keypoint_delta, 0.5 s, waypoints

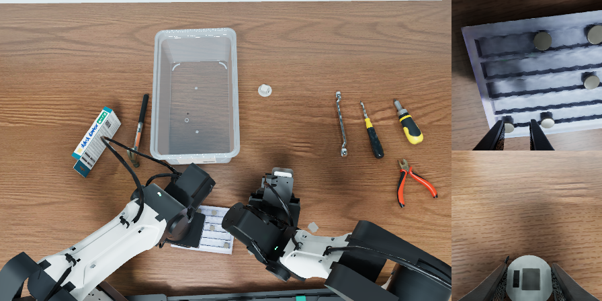R 81 896 238, 13 57 81, 99 -3 -14, 32. L -117 887 140, 3 100 2, 98 -2 -21, 19. Camera 926, -3 94 34, 100 3 0

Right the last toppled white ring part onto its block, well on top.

R503507501524486509512488502 L496510494495501490486499494
